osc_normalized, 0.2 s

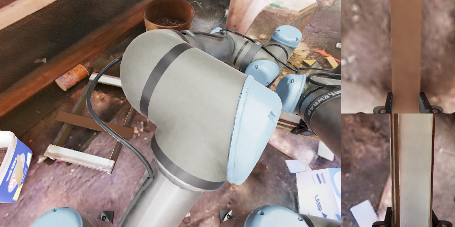R 309 -423 111, 0 0 -100, 94 -33 0, 44. L 476 -339 16, -1 1 -100, 94 -33 -1, 36. Camera 6 1 701, 51 -2 -86, -1 -100 2

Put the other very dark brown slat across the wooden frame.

[0.000, 0.000, 0.000, 0.000, 0.000, 0.000, 0.28, -0.001, 0.006, 0.158, 0.000, 0.000, 0.000, 0.45]
